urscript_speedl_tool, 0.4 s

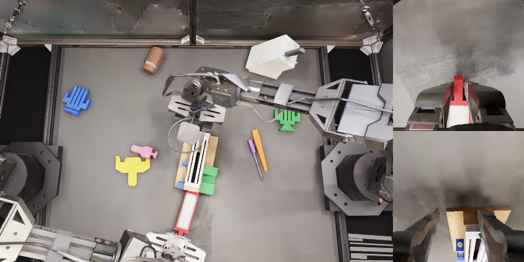R 4 743 150, -9 93 -36, 97 1 -24, 53. L -35 742 -164, 3 100 -2, -96 3 29, 11. Camera 769, 2 98 18, 100 -2 0

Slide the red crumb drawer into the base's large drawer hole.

speedl(in_tool([0.004, 0.001, 0.002, 0.00, 0.00, 0.00]), a=5) # right
rq_move(51) # right
speedl(in_tool([0.067, -0.019, -0.006, 0.04, 0.02, 0.03]), a=5) # left
rq_move(255) # left
